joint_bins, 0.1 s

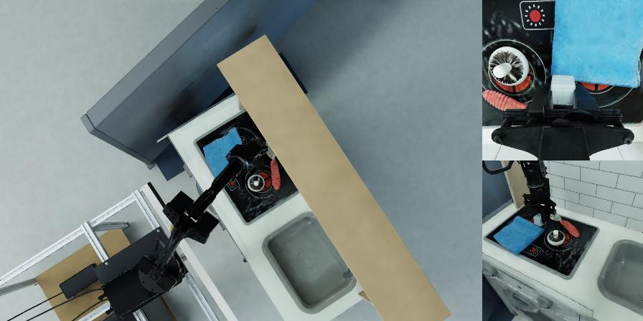R joints 21 33 6 3 50 20, 345 136 42, -1 -1 -100, -1 100 -1, 25. Camera 241 18 1403, 5 9 -99, 86 -51 0

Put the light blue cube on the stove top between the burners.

128 128 129 128 128 128 0
